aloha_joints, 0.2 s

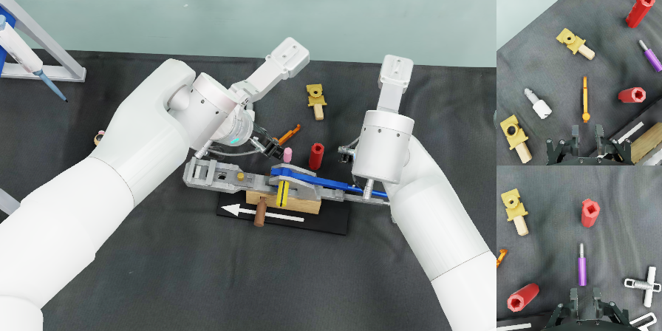R joints 53 5 -45 -54 96 47 -70, 610 -111 56, 40 -8 -91, -19 -98 1, 20. L joints -77 15 96 -45 -78 45 -14, 633 55 71, 37 -32 -87, -66 -75 -1, 21. Camera 141 45 955, 45 4 -89, 8 -100 0
[-1.341, 0.264, 1.679, -0.780, -1.356, 0.784, -0.253, 0.30, 0.919, 0.089, -0.784, -0.938, 1.682, 0.814, -1.222, 0.28]

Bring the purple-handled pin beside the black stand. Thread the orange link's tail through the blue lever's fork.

[-1.332, 0.237, 1.686, -0.733, -1.345, 0.770, -0.273, 0.30, 0.927, 0.082, -0.799, -0.901, 1.659, 0.805, -1.177, 0.29]
